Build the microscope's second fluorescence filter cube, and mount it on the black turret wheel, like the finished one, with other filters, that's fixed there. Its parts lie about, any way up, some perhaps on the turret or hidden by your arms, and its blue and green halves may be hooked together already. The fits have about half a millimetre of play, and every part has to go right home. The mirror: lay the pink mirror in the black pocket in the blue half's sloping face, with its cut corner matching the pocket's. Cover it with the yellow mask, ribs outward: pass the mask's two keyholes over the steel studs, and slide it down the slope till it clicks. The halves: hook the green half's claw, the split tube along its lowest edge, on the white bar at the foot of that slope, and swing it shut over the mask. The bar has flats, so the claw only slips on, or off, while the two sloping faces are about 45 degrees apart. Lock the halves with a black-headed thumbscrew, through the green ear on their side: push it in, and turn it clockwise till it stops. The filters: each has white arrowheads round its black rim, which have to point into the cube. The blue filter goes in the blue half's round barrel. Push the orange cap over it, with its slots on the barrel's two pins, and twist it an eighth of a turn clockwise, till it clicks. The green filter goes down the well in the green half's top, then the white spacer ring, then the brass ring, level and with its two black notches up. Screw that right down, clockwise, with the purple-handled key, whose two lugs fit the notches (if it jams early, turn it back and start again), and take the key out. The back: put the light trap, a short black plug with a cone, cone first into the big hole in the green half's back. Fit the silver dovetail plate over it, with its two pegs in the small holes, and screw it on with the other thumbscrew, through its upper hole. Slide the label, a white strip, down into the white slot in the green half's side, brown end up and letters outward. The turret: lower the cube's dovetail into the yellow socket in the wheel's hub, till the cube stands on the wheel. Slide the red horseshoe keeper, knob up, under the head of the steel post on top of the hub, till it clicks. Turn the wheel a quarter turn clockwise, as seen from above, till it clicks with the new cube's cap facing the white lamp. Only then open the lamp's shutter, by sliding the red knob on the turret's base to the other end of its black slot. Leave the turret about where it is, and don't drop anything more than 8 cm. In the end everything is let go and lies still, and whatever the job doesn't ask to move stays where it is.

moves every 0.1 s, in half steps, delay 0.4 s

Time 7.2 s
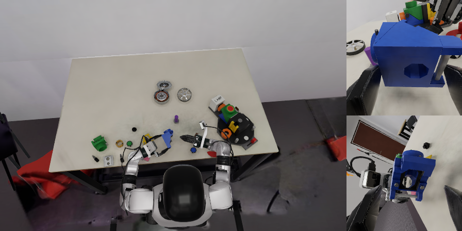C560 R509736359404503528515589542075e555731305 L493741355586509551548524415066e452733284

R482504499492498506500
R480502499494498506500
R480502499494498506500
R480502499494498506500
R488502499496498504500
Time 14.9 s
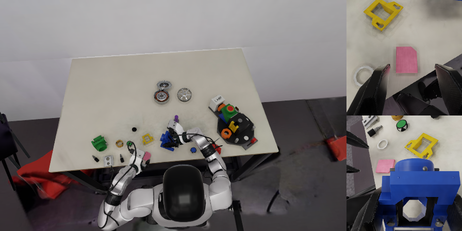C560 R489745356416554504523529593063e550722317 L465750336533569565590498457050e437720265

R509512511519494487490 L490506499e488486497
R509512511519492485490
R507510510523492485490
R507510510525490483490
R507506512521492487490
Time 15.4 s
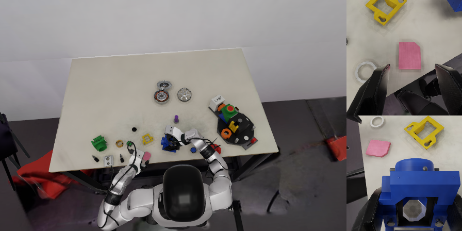C560 R490751355424564504516513598063e552722317 L463751336530571564591499458050e437720265

R507502514513498491490
R505496516508502496490
R505494516506504498490
R505494516506504500490
R505494516506504500490
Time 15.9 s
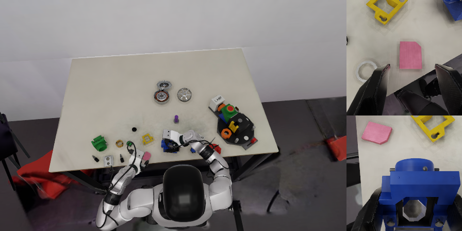C560 R490754354429571504508502600063e552722317 L464751336531570564591498459050e436719265

R505494514506504500490
R504496508
R502498504
hold
hold
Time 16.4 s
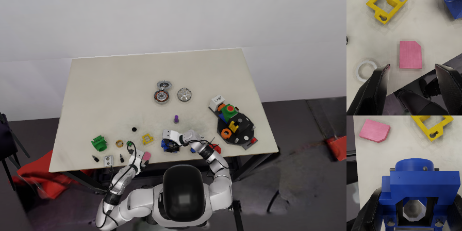C560 R491754355430571506509500600063e552721317 L464751336530571564591498459050e436719265

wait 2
R500506500
R500512500
R502518500
R500518500
R498518498
R498518498
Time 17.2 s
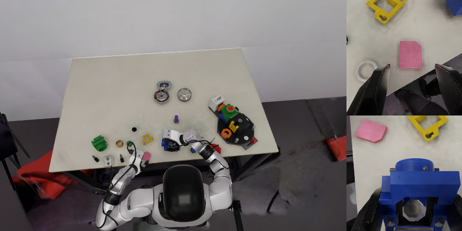C560 R491754356430571508510499600063e552722317 L464751336530571564591498459050e436719265

R500514496
R498508498
R498506496500498498514
R498504498500498498513
R500504498500498498510
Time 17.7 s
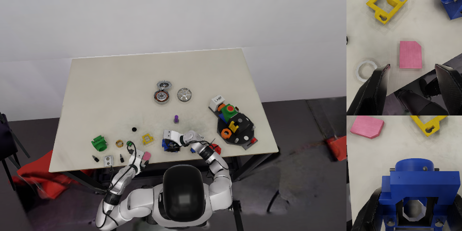C560 R491757356430571508510499599063e552722316 L464751336530571564591498458050e436719265

R500504498
R500504498
hold
hold
hold
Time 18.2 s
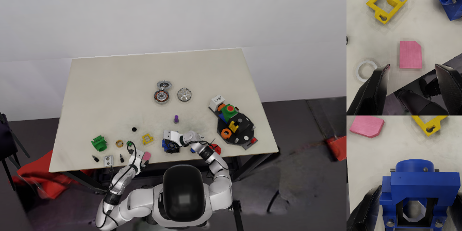C560 R491757356430571508509498600075e552722316 L464751336530571564591498458050e436719265

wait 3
L502518506
L503532510
L501532512
L505526514
L507520516
L509518517
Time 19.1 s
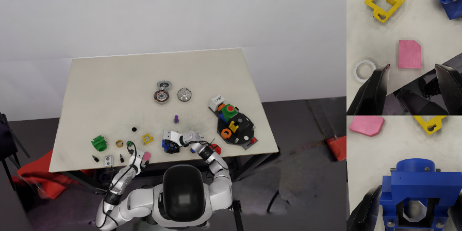C560 R491757356430571508509498600075e552722316 L464753336531571564591498459050e436719265

L507516514
L505514512
L505512512
L505510512
L507510514
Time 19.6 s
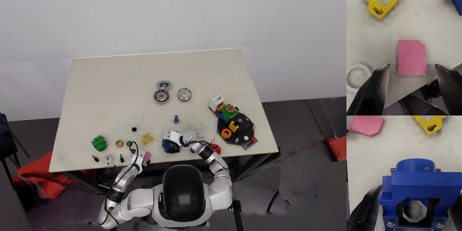C560 R491757356430571508509498600075e552722316 L465759339531571563591498459050e438721267

L505506510
L504504504
L502504500
L502504498500500500470
L500504498500500500470
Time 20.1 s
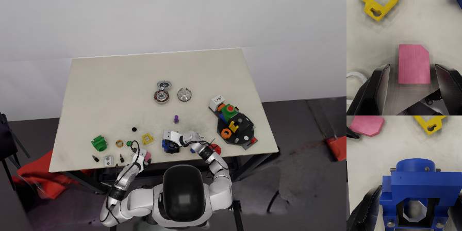C560 R491757356430571508509498600075e552722316 L466761342530570564591499459050e438723269

L502504496500502500482
L502504496498502500487
L502504496498500500487
L500504496498500500487
L500504498
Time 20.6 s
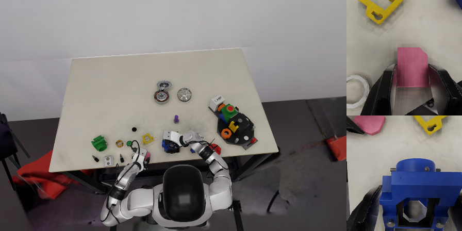C560 R491757356430571508509498600075e552722316 L466761342530570565591499459034e439723269

hold
L500504498
L500504498
R506494498 L500496498
R510490499 L500490498
R516482497 L500482498
R520478497 L500474502
R524474497 L502454506502502492490
R524472493 L505432512507504484490
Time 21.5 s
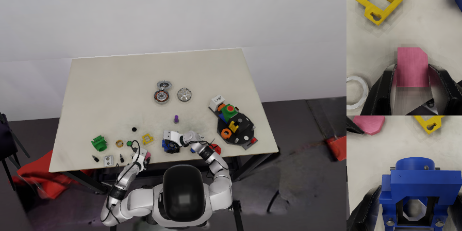C560 R492757356431572508509498600075e553722316 L466761342531570565591499458034e439723270

R526472493 L511420519510506472490
R526470493 L519418519510508462490
R528460494491502510500 L523426521510510458490
R529452492487504515500 L521434523508510456490
R520452493479508525471 L521440525508508456490
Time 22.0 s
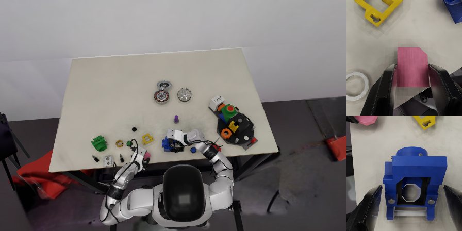C560 R497752356431572509509497600075e557721316 L467754340537570561590490457034e437722271

R510456493472508531471 L519444525508508456490
R502464494468510534482 L519448523510508456490
R498472496468510532500 L519450523510508455490
R494476494468510534500 L519452523510508455490
R496478496468510534500 L519454521508508454490
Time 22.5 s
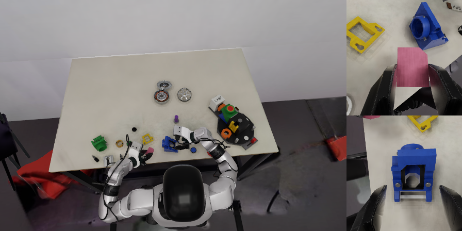C560 R502744354425566505511506599057e561719315 L472744342559555558580466451034e437721273

R496478496468510534500 L519458519508508456490
R496476496468510534500 L519460519508508454490
R496476496468510534500 L519464521508510456490
R496476496468510534500 L521466521508510456490
R496478496468510534500 L521470521508508456490
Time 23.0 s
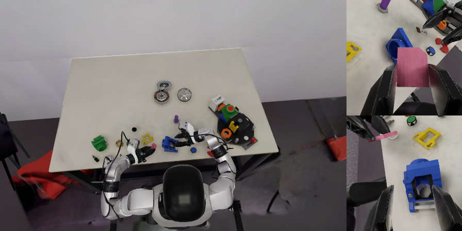C560 R501738354411545497514534593046e560722314 L477737345579529554559441445034e439724276

R496478496468508534500 L521472521508508456490
R496476496468508534500 L521472521508508456490
R496476496468508534500 L519474521508508458490
R492476494468508534500 L519472519508508458490
R488476495468510532500 L517468519508506458490
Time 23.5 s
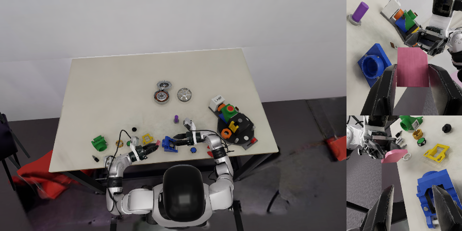C560 R499734353402521497509557582046e557725312 L483733348588500547532426441034e443727281

R484482497477506525500 L509474515508504472490
R484488499485504515500 L501478512507500486490
R486492499491502510500 L498480508508498496490
R484492497494502508500 L498480508508498498490
R484494497494500508500 L498482508508498498490
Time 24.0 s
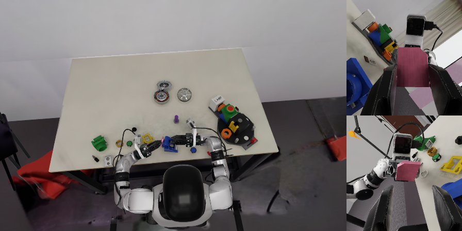C560 R497729352400499501500573568046e554727310 L488730350587475542507421439034e447730286

R486496495494500506500 L498482508508498498490
R492498496496500504500 L498484506508498498490
R496496496 L498490504
R498498496 L498494502
R498498496 L500496502
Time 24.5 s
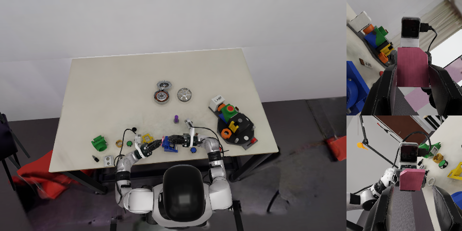C560 R493728353400493503497577564046e551729309 L488729351587472541504421439034e448730288

R498498496
R498498496
R498500496
R498500496
hold
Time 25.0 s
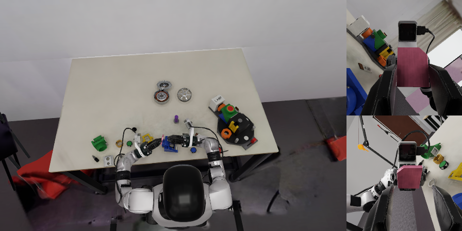C560 R493728353400492504497577563046e551729309 L488727352586470541504423437034e448730288

hold
hold
hold
R490498499500498500500
R484496499500496498500
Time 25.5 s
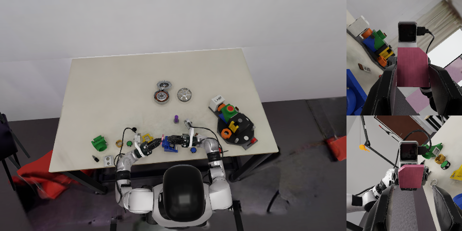C560 R493728352400492503496578563046e550729309 L488727352586470541504423437034e448730288

R480494501
R482496501500496496500
R488498501
R488500501
R486502501
R484502501
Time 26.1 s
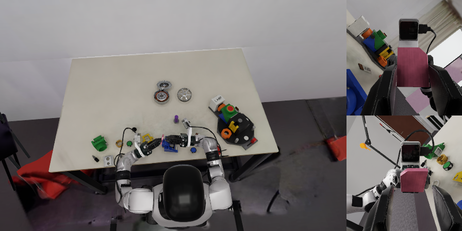C560 R490727352400492501495577563046e549729310 L488727352586470541504423437034e448730288

R490502503
R496500504
R498500502502500498474
R500500502502500498474
R498498500500498500483
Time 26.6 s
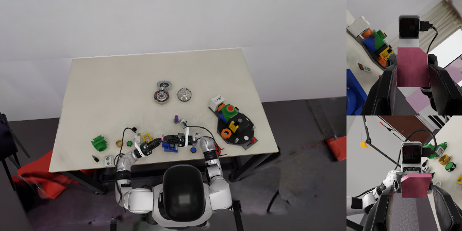C560 R487726352400492500494578563046e548728311 L487727352586470541504423437034e448730288

R498496498500498500484
R498498498500498500488
R500498498500498500488
R500498498500498500488
hold
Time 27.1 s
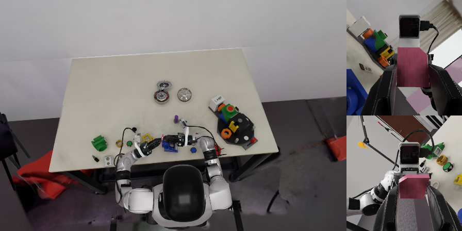C560 R487727353400494501496577563033e547728311 L487727352586471542504423437034e448730288

hold
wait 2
L500500498500500500514
L500498498500500500511
L500500500500500500508
R500504506
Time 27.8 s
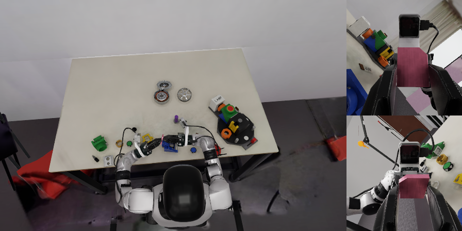C560 R487727352400494501496577563033e548728311 L487727352586471541504423437034e448730288

R500504504
R500502504
hold
hold
hold
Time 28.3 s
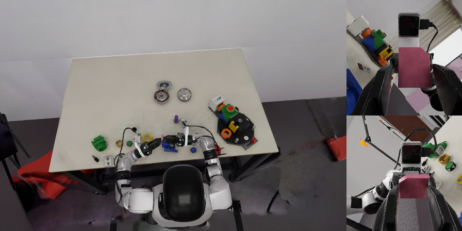C560 R487726352400493499495578563033e547728311 L488727351586470541503423437044e448730288

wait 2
L490502497
L480504491
L471510486
L463514484
L457510478498494506500
R500502500 L451506471495492512500
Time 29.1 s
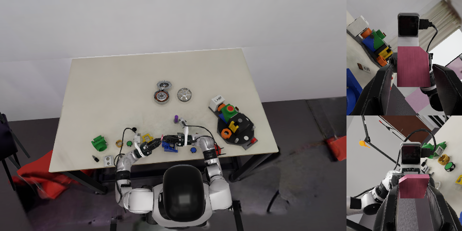C560 R487726352400493500495577563033e547728311 L487727351586469540502423436044e448730287

R504508500509496486490 L480498467495486520500
R508514500519492475490 L510492472494480528500
R508514496526488465490 L533500474494476532500
R506508492526486465490 L541508478496476534500
R507504490526486465490 L543532478494478534500
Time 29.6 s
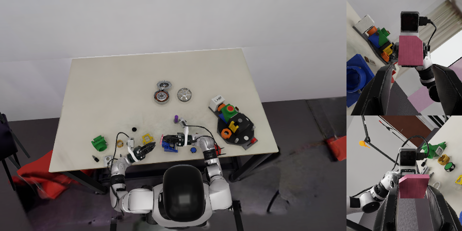C560 R487727353400495500496577564033e548727312 L478730346586477545511421439044e445729281

R509506490524488465490 L543550478494478534500
R504506492517490475490 L531546486497484526500
R506510496517492475490 L527540485497486524500
R510512499522490471490 L525542483495486524500
R516516501526490465490 L519532483495490518500
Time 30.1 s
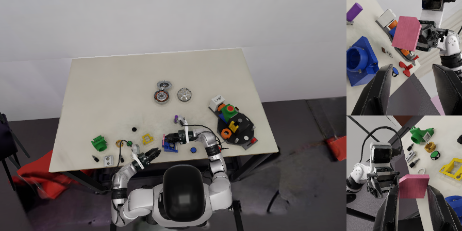C560 R489728352402519494507564577033e551723316 L486734341580497559536423448044e448730269

R518518501528490463490 L511516491499496510500
R520524501528490463490 L504506494
R522526503528490463490 L502506494
R526528505528490463490 L502506494
R528530508528490463490 L502506494
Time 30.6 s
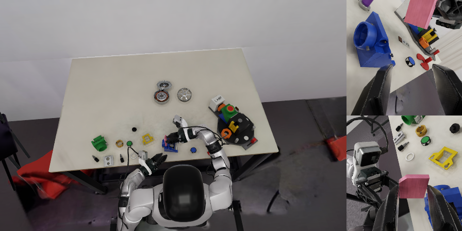C560 R492731352410544492514545588033e555718319 L491742338573510567552428454044e454732261

R532534510528490463490 L502502496
R531536512528490463490 L502500496
R527538514528492465490
R521536515524494471490
R517530515521496477490
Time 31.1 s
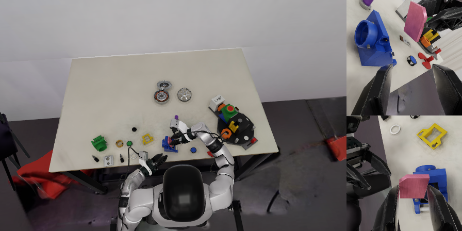C560 R497736352424565495515525596033e557714321 L491742338573511567553429454044e454731261

R513516515515498485490
R503512512511500491490
R497510512508500494490
R495512512508502494490
R497512512506502494490
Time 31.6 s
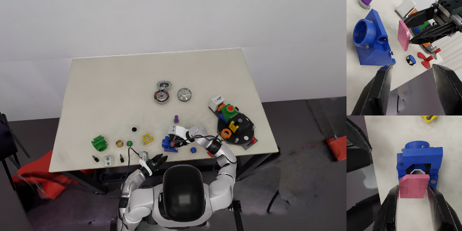C560 R501744353441580502512507599033e559712322 L491742338573511567553429454044e454731261

R495512512506502494490
R497512512506502494490
R497508512506502496490
R501502512
R501498510
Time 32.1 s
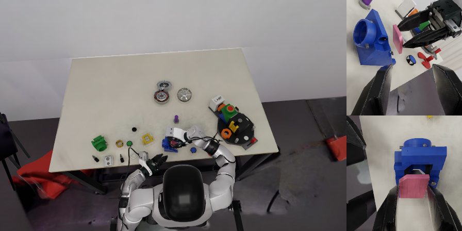C560 R500747353445583504510502599033e557712322 L491742338573511567553429454044e454731261

R501496510
R501496510
R501496510
R502496508
R500494506
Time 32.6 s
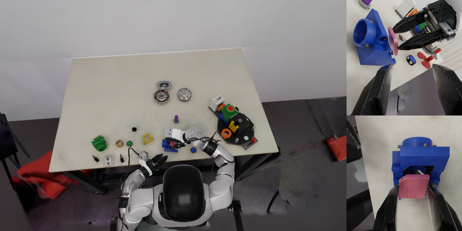C560 R500749354446584505510500600033e556713322 L491742337573511567553429454044e454731261

R500496504
hold
hold
hold
R494502500500500498490
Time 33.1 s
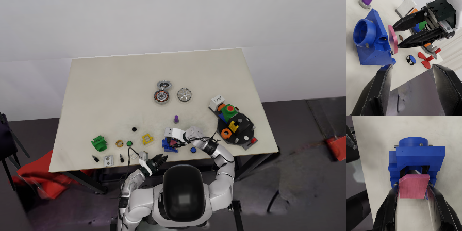C560 R500749355446584507511499599033e556713322 L491742337573511567553429454044e454731261

R490506499498498496490
R490508501498498494490
R498510500498500494490
R500506498
R502504498
R500504496
R500504496
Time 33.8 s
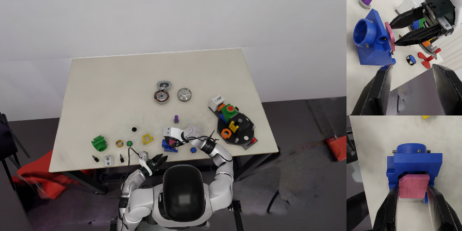C560 R498749355448585507510499599033e554712323 L491742337573511567553429454044e454731261

R500504496
hold
hold
hold
hold
R498504500
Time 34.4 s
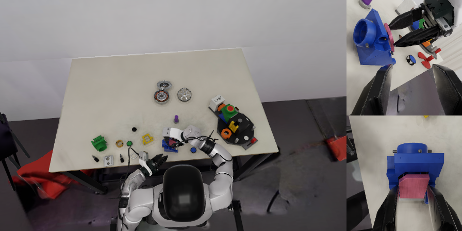C560 R498750355449585506510499599033e554712323 L491742337573511567553429454044e454731261

R494506502
R492510502
R492510504
R494506502
R498502502
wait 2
R500500500500500502514
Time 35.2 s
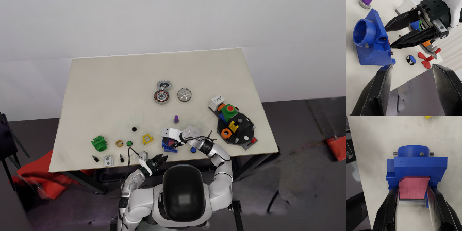C560 R497751355449586506510499599033e553713323 L491742337573511567553429454044e454731261

R500500500500500502508
R500500502500500502505
hold
hold
hold
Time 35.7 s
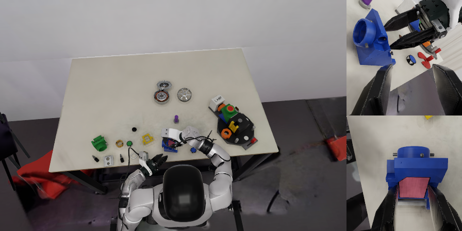C560 R497751355449586506510499600039e552713323 L491742337573511567553429454044e454731261

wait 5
R504494498 L491500510497508514500
R508488498 L483500519492516528500
R512480497 L475494525490520536522
R514474495 L471492524488520535522
R522460495 L469490524488520535512
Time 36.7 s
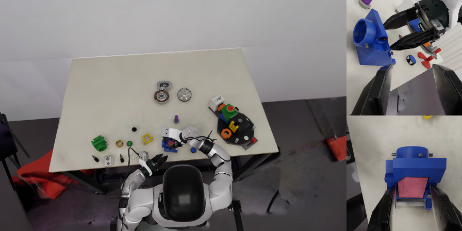C560 R497751356448585507510499599041e553713323 L491743338574513566554430454044e452731263

R530450496 L467490526488520535500
R550458495 L469492522488516531500
R567472492 L471494518490514528500
R577480492 L475496517491512524500
R542486492 L481498513493506516500
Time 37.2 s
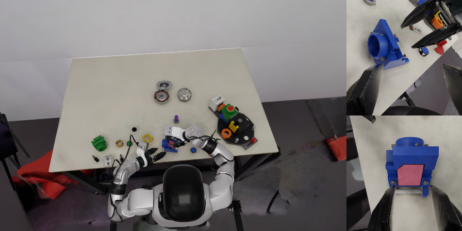C560 R502745356449586507511498599041e558710322 L486740344577538552564444447065e442726277

R542488494 L483498513493506516500
R554492493 L481494515495508518500
R578494494 L477492521495510524500
R550492497 L479496515495506516500
R550490497 L477498515495506518500
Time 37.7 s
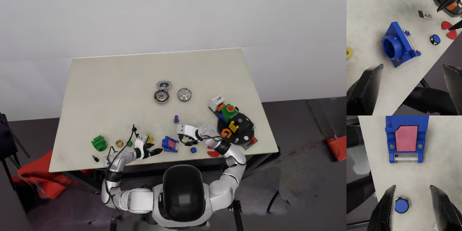C560 R516741354449585506511499599041e569707318 L482740346573554542567452443065e437719288

R560492497502498502500 L475496519495508522500e486450533
R574494498 L473494525497510526500e488444539
R562490499 L473498525492512528500
R554488499 L475500525492516532500
R534492500 L462502528492516540500
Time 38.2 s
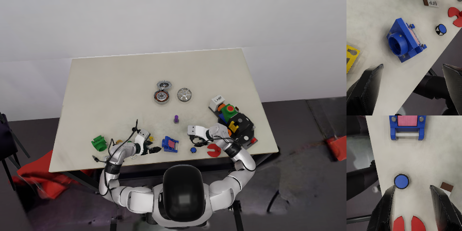C560 R531741353449586506511499599041e576705312 L479739349567566533568461438065e435713296

R516494501 L460506528492516542500
R504498500e504486498 L458508528492514540500
Re504484498 L458508530492514540500
L462508532492516540500
L462508534494516540500
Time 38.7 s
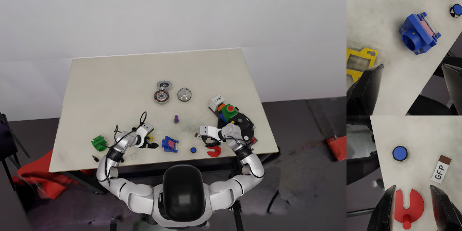C560 R541740353449586507510498600041e581702307 L476739353554582519565474429065e436701306

L458510534494516542500
L458508534496516540500
L460510536496516538500
L464510534498514534500
L470506530500510528500
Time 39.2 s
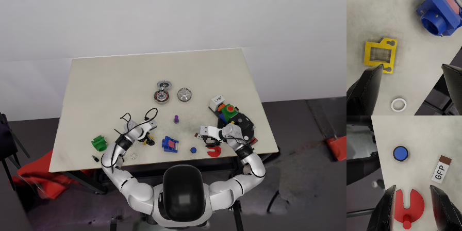C560 R541739353448585506510498600041e582701307 L470743357530595505559486420065e443693315

L475502527505506520500
L483498523505502512500
L489496523508502508500
Re502488500 L491498522506500506500
Re502488500 L489500521506500508500
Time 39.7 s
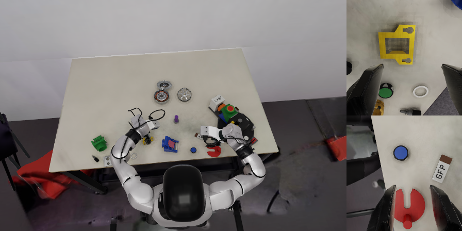C560 R541740353448585506510499599041e582700307 L465748360507600496550493414065e450691321

L489500519506500508500
L489494517506498506500
L491488518508498502500
L493484518508498500500
L495482518508498500500
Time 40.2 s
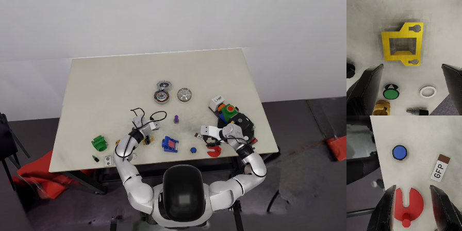C560 R541739353448585506510499600041e582699307 L464752361502600495547495412065e453693322

L493482518508496500500
L493482518508496500500
L495484516506496500500
L497488512
L498494506
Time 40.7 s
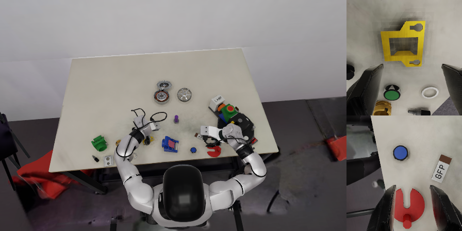C560 R541740353448585506510499599041e582699307 L463752361501600495547495412065e453693322

hold
hold
hold
L500516500
L500530502500500498500
